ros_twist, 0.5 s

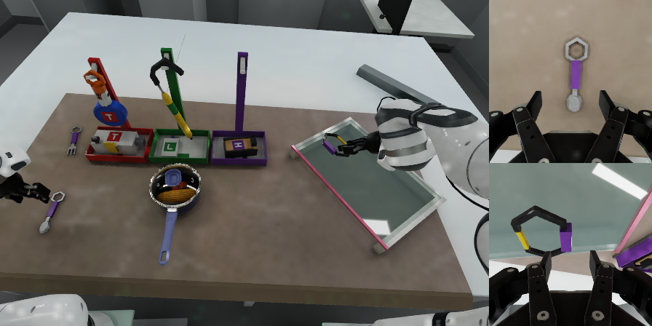R 609 -387 137, 48 42 -77, -57 82 9, 48. L 343 637 89, 6 2 -100, 6 -100 -2, 77. Camera 5 0 851, 57 -2 -82, 4 -100 5

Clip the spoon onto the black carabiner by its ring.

right_twist: {linear: {x: 0.003, y: 0.002, z: -0.006}, angular: {x: 0.00, y: 0.00, z: 0.00}}
right_gripper: {position: 0.048}
left_twist: {linear: {x: 0.002, y: -0.001, z: -0.014}, angular: {x: -0.01, y: 0.00, z: 0.01}}
left_gripper: {position: 0.076}
